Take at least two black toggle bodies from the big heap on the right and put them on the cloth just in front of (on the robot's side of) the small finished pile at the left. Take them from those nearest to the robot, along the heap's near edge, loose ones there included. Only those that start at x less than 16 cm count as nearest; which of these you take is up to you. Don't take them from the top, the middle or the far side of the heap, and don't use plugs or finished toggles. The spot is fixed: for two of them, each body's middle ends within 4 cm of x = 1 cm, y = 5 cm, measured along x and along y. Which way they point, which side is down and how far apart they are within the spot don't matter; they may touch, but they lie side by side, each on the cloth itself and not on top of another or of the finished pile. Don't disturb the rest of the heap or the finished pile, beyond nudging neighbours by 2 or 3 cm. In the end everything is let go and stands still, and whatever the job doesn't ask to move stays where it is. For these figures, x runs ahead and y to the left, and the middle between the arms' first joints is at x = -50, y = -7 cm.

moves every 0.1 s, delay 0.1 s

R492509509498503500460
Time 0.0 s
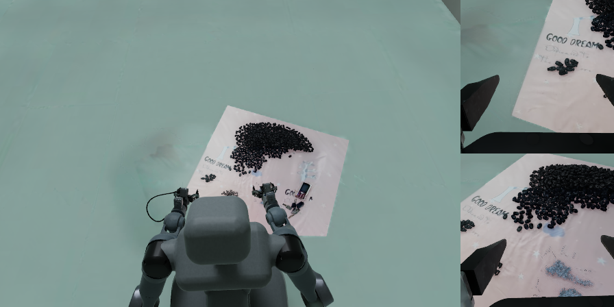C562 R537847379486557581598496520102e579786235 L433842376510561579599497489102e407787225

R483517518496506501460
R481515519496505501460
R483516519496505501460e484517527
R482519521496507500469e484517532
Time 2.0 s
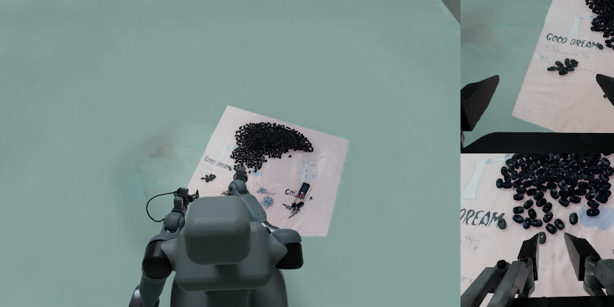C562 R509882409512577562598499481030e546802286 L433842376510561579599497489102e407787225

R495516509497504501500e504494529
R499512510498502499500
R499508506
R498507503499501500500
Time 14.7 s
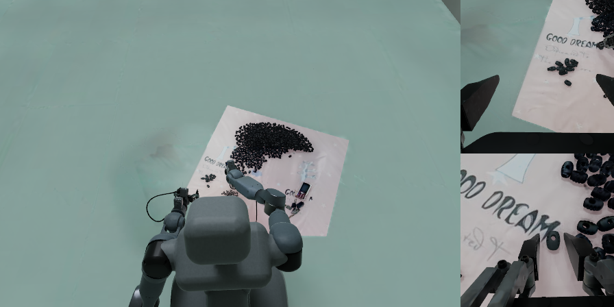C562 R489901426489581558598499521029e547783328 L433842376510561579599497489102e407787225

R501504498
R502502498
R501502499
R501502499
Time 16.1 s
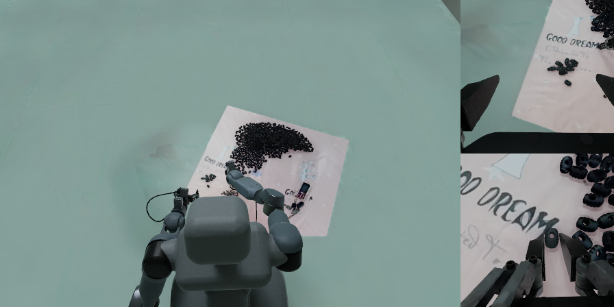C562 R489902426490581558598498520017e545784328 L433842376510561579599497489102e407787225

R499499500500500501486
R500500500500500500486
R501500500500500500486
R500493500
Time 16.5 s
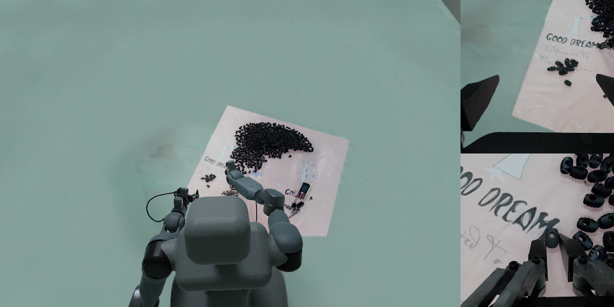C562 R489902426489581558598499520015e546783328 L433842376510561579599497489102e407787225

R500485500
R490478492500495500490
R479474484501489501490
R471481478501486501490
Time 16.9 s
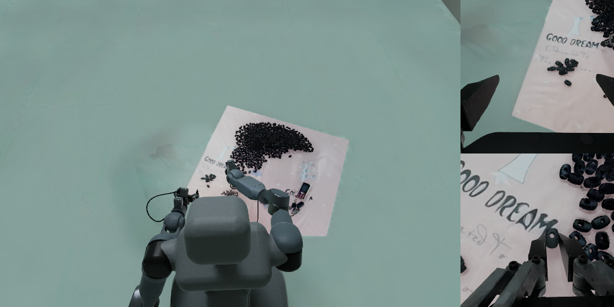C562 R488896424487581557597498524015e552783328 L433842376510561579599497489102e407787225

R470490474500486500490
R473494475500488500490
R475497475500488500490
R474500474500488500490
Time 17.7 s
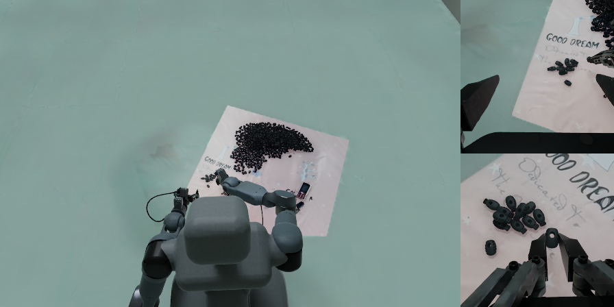C562 R469893404468581549583499556015e559783327 L433842376510561579599497489102e407787225

R480507482500491500490
R483508486500492500490
R489509490500494500490
R493507493501495500490
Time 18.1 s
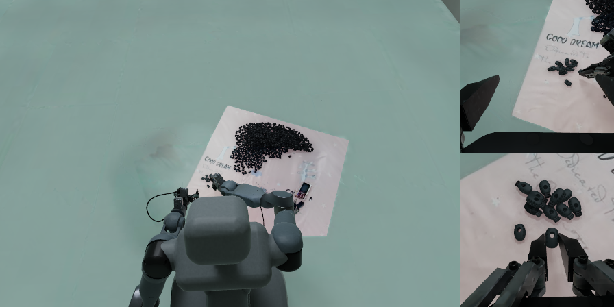C562 R461896396462581545576499565015e557783327 L433842376510561579599497489102e407787225

R495505496501497500490
R497506497
R498507498
R498508497
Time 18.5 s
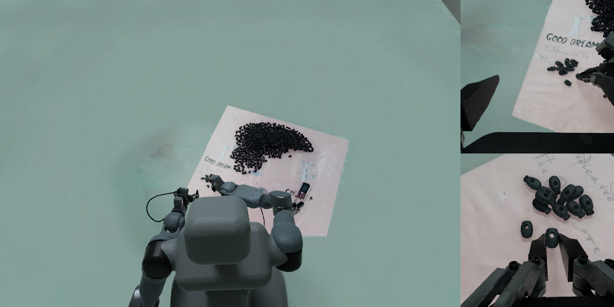C562 R460898395460581544573499568015e556783327 L433842376510561579599497489102e407787225

R498508497
R498506498
R500505499
R500505500
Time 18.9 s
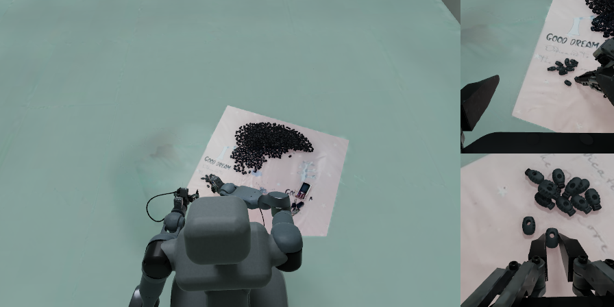C562 R459901394460581544573499568015e554784326 L433842376510561579599497489102e407787225

R500504499
R499502499
hold
hold
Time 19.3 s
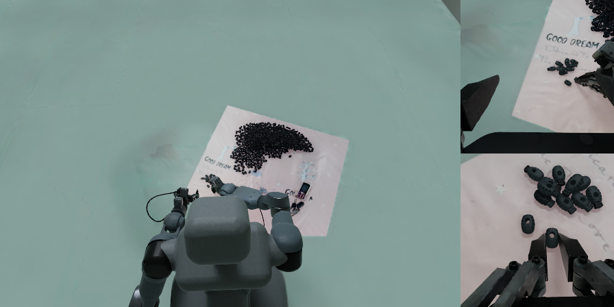C562 R459902394461581544573499568015e553784326 L433842376510561579599497489102e407787225

hold
hold
R500500500500500500515
R500500500500500500515
R500500500500500500512
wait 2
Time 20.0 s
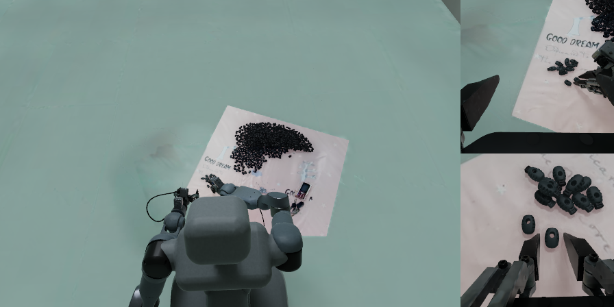C562 R459902394461581544573499568028e553784326 L433842376510561579599497489102e407787225

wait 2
R500490500
R500480500
R501469499
R503464497
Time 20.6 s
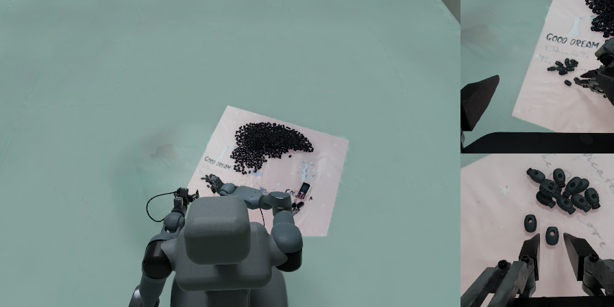C562 R460898393461581544573498568028e557784326 L433842376510561579599497489102e407787225

R508463489
R512463484
R512470483
R509477484
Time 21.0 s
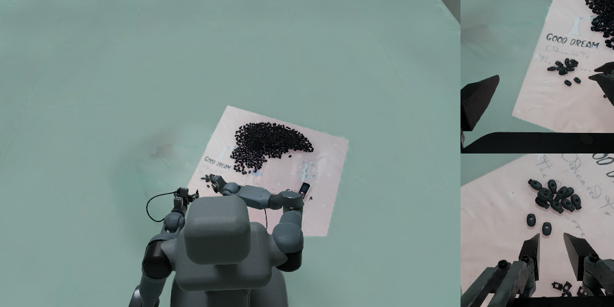C562 R465885389461581544574498568028e568781325 L433842376510561579599497489102e407787225

R504488490e512493501
R500496496e504495504
R499497501
R500497502
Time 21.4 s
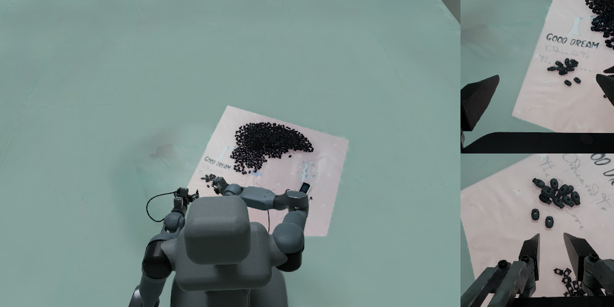C562 R467881385461581544573499568028e574779325 L433842376510561579599497489102e407787225

R500498501
R500498502
hold
hold
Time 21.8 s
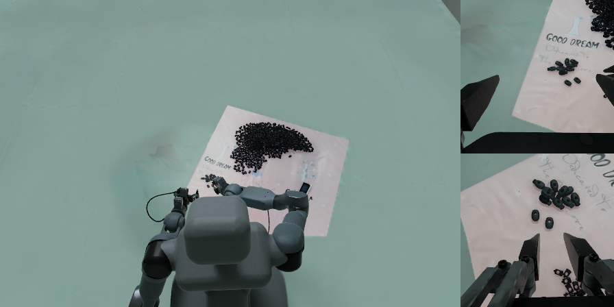C562 R466881385460581544573499568028e574779325 L433842376510561579599497489102e407787225

hold
hold
hold
hold
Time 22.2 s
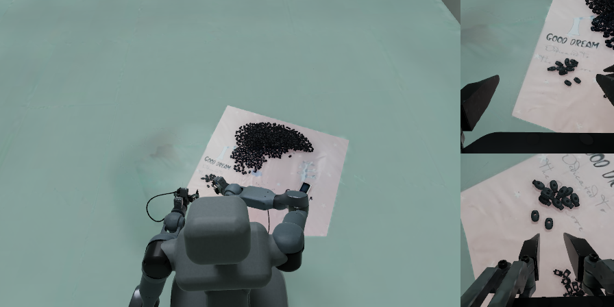C562 R466881386460581544573499568028e574778325 L433842376510561579599497489102e407787225

hold
hold
hold
hold
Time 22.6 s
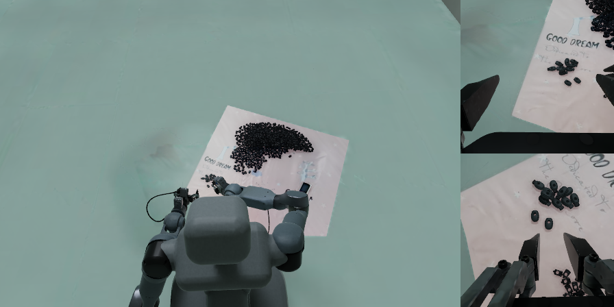C562 R466881386460581544573499568028e574778325 L433842376510561579599497489102e407787225

hold
hold
hold
hold
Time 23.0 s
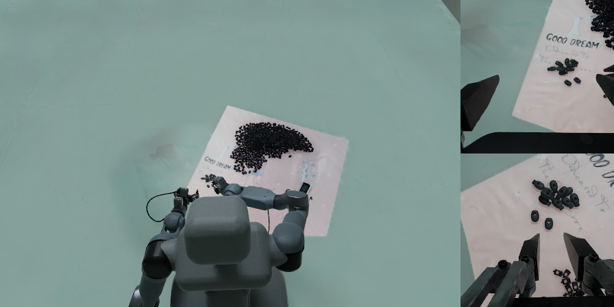C562 R466881386460581544573499568028e574778325 L433842376510561579599497489102e407787225

done
